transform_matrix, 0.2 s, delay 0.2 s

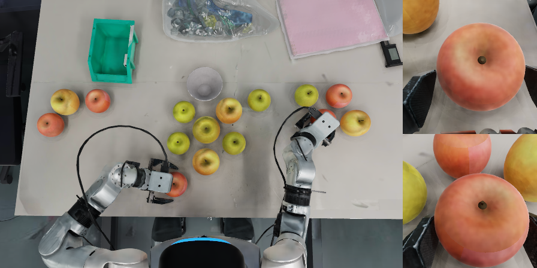R 339 -350 23, 59 -64 -49, -73 -68 2, 68. L 171 87 25, -14 -69 -71, -98 20 0, 82. Camera 150 -3 852, 19 1 -98, -2 -100 -1
right matrix: 0.350 -0.729 0.589 0.339 -0.350 -0.684 -0.639 -0.350 0.869 0.018 -0.495 0.023; gripper: 0.068
left matrix: -0.138 -0.981 -0.138 0.171 -0.697 0.195 -0.690 0.087 0.703 0.002 -0.711 0.025; gripper: 0.082

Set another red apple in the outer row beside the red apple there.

right matrix: 0.369 -0.559 0.742 0.322 -0.235 -0.829 -0.508 -0.322 0.899 0.013 -0.438 0.058; gripper: 0.053
left matrix: 0.056 -0.998 0.042 0.204 -0.693 -0.069 -0.718 0.144 0.719 0.011 -0.695 0.056
